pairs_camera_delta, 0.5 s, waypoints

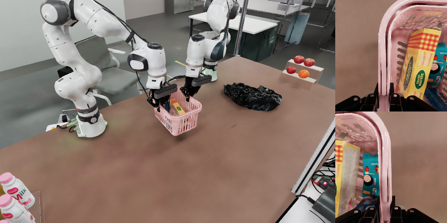R -40 -15 1156, 6 78 62, -86 35 -37, 17. L 124 -72 1226, -6 82 57, -84 26 -47, 17. Camera 886, 0 -80 -60

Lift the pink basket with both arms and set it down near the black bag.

R: position x=+0 y=-8 z=-3 rotation rx=+0.9 ry=+0.0 rz=-0.6 grip=-17 | L: position x=-1 y=-5 z=+2 rotation rx=+0.0 ry=+0.4 rz=+0.1 grip=-16
